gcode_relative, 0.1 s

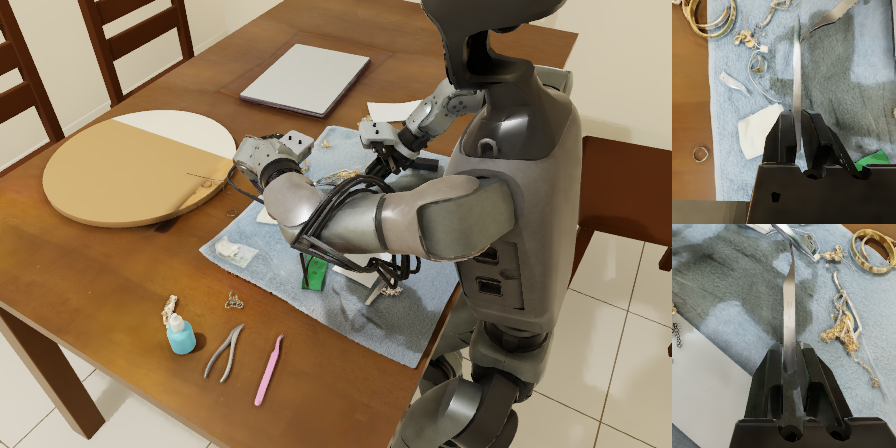R 254 -157 34, 51 36 -78, 62 -78 5, 10. L 338 -30 47, -2 -52 -85, -100 7 -2, 7. Camera -87 554 661, 37 -63 -68, -87 -50 0

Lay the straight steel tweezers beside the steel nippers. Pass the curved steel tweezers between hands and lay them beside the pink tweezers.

T1 G91 G1 X-1.0 Y0.5 Z0.0 A0.0 B0.3 C0.1 S0.0
T2 G91 G1 X-0.1 Y0.0 Z0.5 A0.1 B-0.5 C-0.1 S0.0
